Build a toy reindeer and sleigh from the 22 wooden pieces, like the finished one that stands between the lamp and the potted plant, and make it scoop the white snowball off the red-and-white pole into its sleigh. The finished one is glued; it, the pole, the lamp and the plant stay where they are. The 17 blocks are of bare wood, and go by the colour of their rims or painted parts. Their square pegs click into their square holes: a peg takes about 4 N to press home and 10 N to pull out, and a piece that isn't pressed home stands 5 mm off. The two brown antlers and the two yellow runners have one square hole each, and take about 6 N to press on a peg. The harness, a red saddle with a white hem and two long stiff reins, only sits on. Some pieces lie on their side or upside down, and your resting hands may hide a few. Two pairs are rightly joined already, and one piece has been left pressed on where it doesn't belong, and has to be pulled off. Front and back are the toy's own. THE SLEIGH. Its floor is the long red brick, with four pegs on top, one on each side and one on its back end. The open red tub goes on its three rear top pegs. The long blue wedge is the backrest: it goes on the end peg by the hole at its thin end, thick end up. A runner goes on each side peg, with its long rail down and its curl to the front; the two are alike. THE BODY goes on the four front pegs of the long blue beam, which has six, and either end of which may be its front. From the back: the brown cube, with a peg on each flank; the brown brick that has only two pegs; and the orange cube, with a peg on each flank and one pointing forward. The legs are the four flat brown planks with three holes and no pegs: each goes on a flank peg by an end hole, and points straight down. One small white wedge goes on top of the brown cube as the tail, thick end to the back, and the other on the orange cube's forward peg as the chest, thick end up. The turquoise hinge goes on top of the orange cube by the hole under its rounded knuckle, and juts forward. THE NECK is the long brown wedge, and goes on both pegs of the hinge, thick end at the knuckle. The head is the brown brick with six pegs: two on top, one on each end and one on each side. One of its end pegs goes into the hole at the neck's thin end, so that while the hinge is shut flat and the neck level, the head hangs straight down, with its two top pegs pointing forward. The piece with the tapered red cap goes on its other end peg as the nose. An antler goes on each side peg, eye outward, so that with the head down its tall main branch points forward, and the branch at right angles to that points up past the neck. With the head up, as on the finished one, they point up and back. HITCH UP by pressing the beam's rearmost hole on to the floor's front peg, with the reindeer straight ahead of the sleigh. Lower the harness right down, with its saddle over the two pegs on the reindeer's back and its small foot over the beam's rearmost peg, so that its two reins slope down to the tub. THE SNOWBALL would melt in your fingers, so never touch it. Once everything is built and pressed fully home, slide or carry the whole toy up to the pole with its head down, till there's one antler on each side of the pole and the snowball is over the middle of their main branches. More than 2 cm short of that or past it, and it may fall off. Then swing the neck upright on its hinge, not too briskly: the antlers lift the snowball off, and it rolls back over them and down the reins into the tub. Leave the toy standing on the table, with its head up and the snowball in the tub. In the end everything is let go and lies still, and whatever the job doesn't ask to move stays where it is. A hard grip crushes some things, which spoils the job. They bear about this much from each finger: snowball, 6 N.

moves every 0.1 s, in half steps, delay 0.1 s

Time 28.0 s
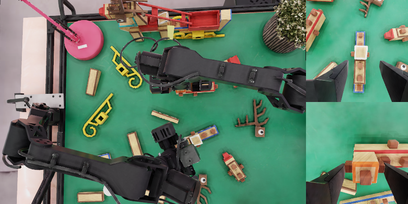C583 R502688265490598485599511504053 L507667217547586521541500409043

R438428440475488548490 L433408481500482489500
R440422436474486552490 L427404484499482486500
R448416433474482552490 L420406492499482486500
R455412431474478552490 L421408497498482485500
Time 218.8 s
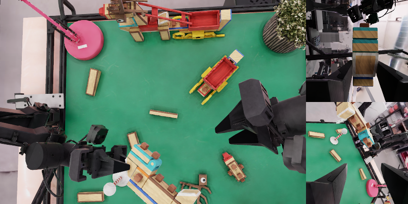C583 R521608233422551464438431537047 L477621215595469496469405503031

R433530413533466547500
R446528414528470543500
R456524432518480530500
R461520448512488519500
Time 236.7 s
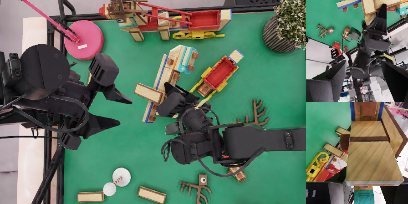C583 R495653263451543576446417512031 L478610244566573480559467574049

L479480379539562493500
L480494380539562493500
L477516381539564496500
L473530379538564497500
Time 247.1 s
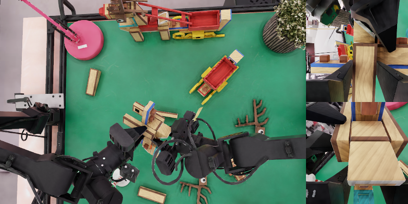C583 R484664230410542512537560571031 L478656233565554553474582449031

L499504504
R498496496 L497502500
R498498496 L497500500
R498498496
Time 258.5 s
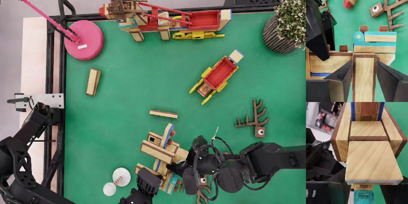C583 R494671209404525490518587545031 L485676194550580533468552421031

R501508501
R501504501
hold
R501504501
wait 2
L500498500500500500514
L500500500500500500514
L500498500500498500511
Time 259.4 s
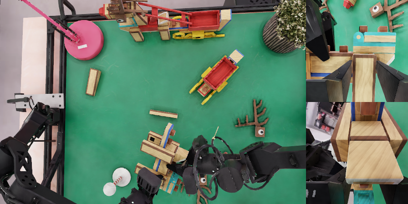C583 R495672210404526491519587546031 L486676194550580533469552421038

R498494496 L496504502
R497494497 L499502501
hold
hold
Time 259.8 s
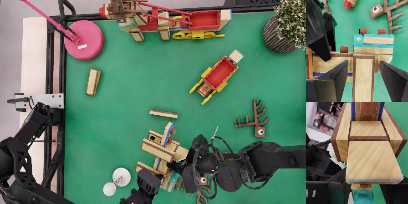C583 R494672210404526491519587546031 L486675194550580533469552421043

L491488495
L483476489
R508494497500500497490 L486472495496500499500
R515492495501498496490 L493474502492498500500
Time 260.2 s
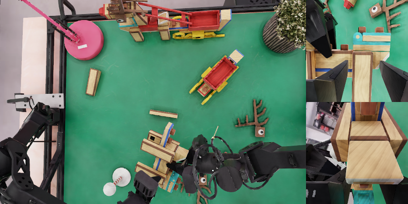C583 R495672210404526491519587546031 L484673192550580533469552421043

R548480493504496490490 L502476524482498502490
R578472493506496484490 L508472538470498502490
R593464499506498484490 L510472553466500501494
R591462511507500487490 L508470559467502500500
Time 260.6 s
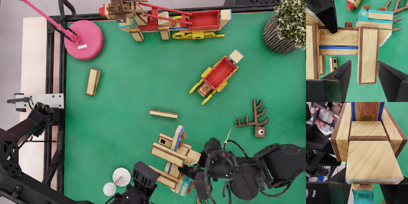C583 R505667209406534489524583550031 L484667197549585522470539413035

R586458517504500493490 L512482584472498501500
R583456517 L517496606475494501500
R570456516497500506490 L517530608479490508500
R557454515496500510490 L515560601484488515500
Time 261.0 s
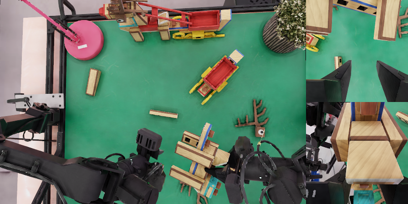C583 R522657212408537490527581551031 L487664215547588506472521406034

R546462515496500510490 L507582589485490522500
R539466517495502509490 L502590583485490522500
R532476516496502507490 L497584571487492520500
R526478513496502507490 L492574558486492517500
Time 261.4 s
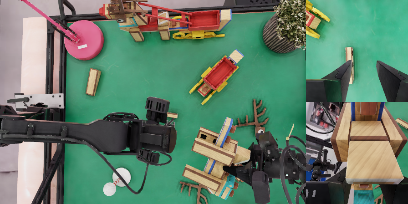C583 R531649215405530490521585548031 L489679233535594500478508403034

R520484511497502506490 L492558544489494515500
R517490511 L491548536492494512500
R509494505 L495524517496498504500
L496510504
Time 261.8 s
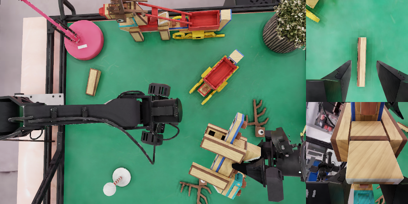C583 R535646217404526490519586547031 L487690241526596495482500402034

L500502500
hold
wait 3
L506514500
L511530497497500500500
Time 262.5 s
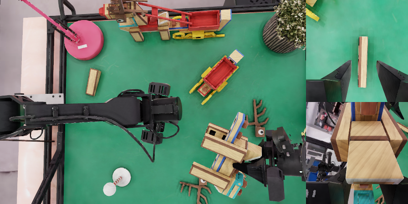C583 R535646217404527490519586547031 L487691241527596495482500402034

L511538497
L510540498
L508532497
L507524498
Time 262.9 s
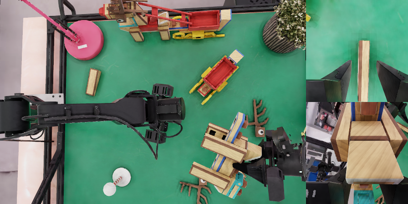C583 R535646217404527490519586547031 L489698241526596494482499402034

L504514498
L500510500
L500504500501498501471
L499502501501498501471
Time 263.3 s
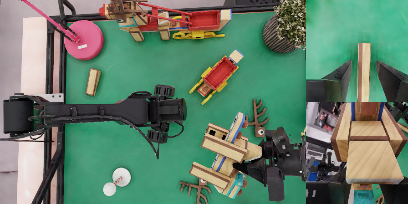C583 R535646217404527490519586547031 L490700241526596494481499402029

L500500500500500500483
L499500501500500500491
L500500500500500500491
L500500500500500500491
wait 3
R499480501499502501490 L500474503500496497490
R496462504 L503446506501490496490
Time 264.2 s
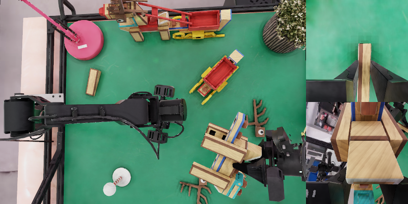C583 R535646217404527490519586547031 L490700241526596494482499402015

R492444517494506503490 L506428520499468486490
R490438529490510505490 L508428532498450479490
R490434543488512508490 L506430541495438473490
R491434554485516510490 L504432542493436472490
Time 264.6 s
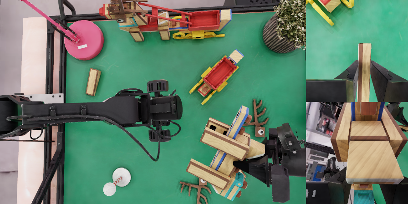C583 R533635221403524494519589541031 L492687245537593501506499400015

R491440565483518512490 L500434541489436468490
R494444571484520515490 L497436541489436465490
R496448578482522516490 L493436540487438464490
R497452577482522516490 L493436540483440462490
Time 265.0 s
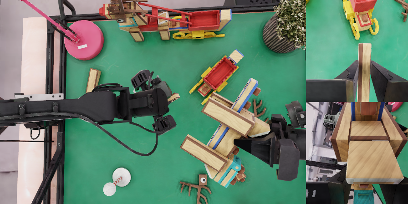C583 R531622236401514507515595527031 L494672254555582518551484416015

R492456580484524520490 L489438539480442460490
R486456580484524523490 L486438539480442460490
R472462575484526526490 L482438537479444458490
R459466574485528527490 L479436538477448457490
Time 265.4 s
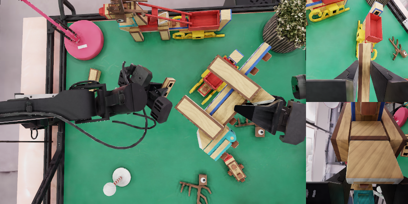C583 R529615250402503521506599515031 L493660261565570530570460441015

R449480564487526529490 L477438536474450454490
R447488560487526529490 L474436536474452451490
R448502550485524527490 L474436533474454451490
R449512543485522527490 L472436534474456451490
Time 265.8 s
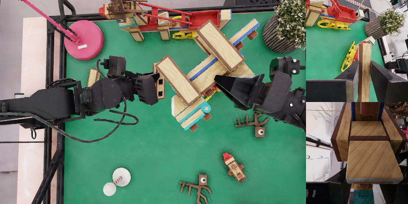C583 R518612262409487539488599506031 L489646269572554544567430476015

R456522536485522527490 L473440529476462456490
R460530528485520525490 L475446524477468460490
R467536521487518523490 L484448520483476468490
R471540517487516523490 L491452516489482476490
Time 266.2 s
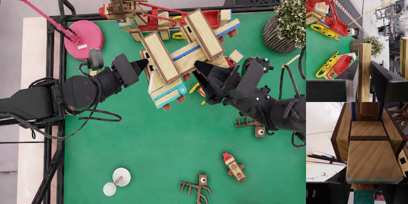C583 R509617269419476554471596499031 L485633276573541555547412503015

R478542512487514520490 L497470509495492487490
R483542509486512517490 L499492501
R490536505489510515490 L500500500
R494534503492508512490
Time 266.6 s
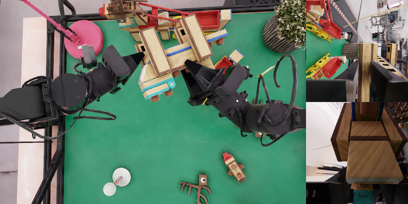C583 R505625271429471564458591494031 L484628278573537558539408509015

R497518500496504507490
R500506500
hold
hold
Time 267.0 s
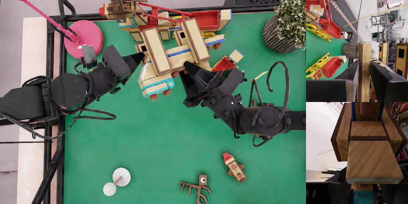C583 R504629271432470566454589493031 L484628278573537558539408509015

hold
L499500501501496501490
L499500501502492504490
L499498501502494504490
hold
L501498501
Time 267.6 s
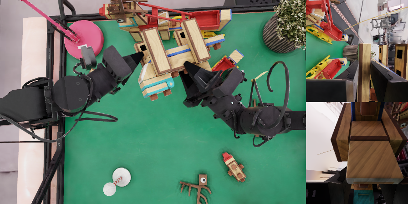C583 R504629271432470566454589493031 L483627278571537560541409509015

L501496501
L501494501
L503496500
L504496501
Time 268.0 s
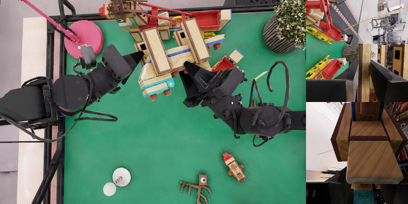C583 R504629271432470566454589493031 L484626278570537560541409509015

L504496501
L504494501
L504494501
L504492501
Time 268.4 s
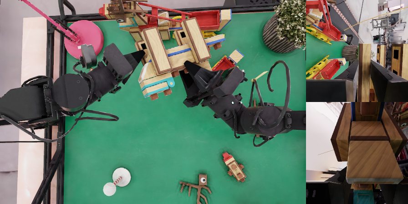C583 R505628271432469567454588493031 L484626278570538560541409509015

L503490500
L501490501497498500490
L503488503
L503488503
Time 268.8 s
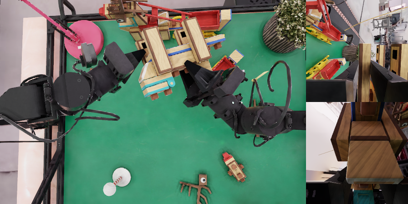C583 R505628271432469567453588493031 L485624278570539560542410510015

L504488501
L504488501
L504486501
R499504499 L503484503
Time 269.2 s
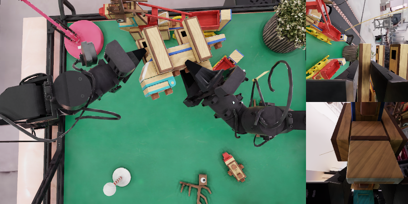C583 R505627272433469567453588493031 L485623279569540560543410510015

R499504499 L503484503
R499504499 L503482503499498499490
R499504499 L501484501
R497506497 L501484501
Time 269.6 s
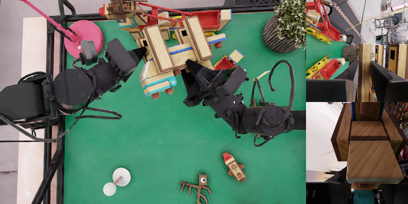C583 R505627272433468567451587493031 L486622279569541560544411510015

R497506497 L503482503
R497506497 L503480503498498496490
R497506500 L500500500500500500490
R497508500 L500500500
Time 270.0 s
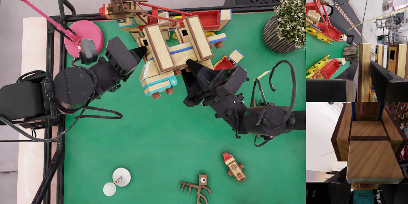C583 R505626272433467567451587493031 L486621279568542560545412511015

R496508499 L500496500
R497506497 L501490501
R499506499 L500502500
R499506499 L500508497
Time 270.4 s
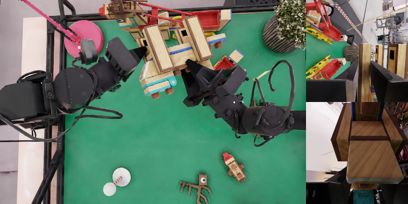C583 R505627272433468567451587493031 L486622279568542560546412511015

R497506500 L497512497503500497490
R497504497 L499510499
L499504499
L499504499
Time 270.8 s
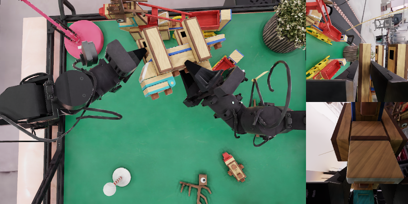C583 R505628271432469567453588493031 L486624279569541560544411510015

L499508499501500499490
L500508500
L500508500503500497490
L499508499
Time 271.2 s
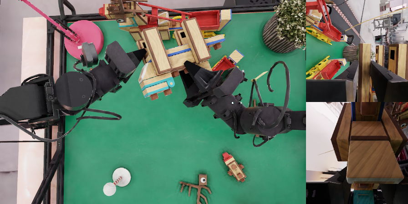C583 R504629271432470567454589493031 L485625279569539560543410509015

L499506499
hold
hold
hold
